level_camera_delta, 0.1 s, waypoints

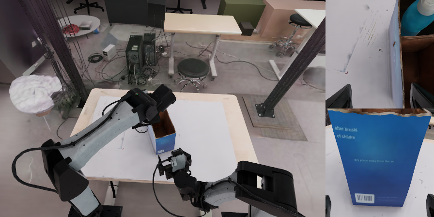R 47 702 322, -33 19 92, 94 -4 35, 98. L -69 549 411, -19 82 54, 95 1 32, 60. Camera 796, 2 77 64, 100 -2 0

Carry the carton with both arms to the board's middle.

R509498499498502501501 L498497500502497501501
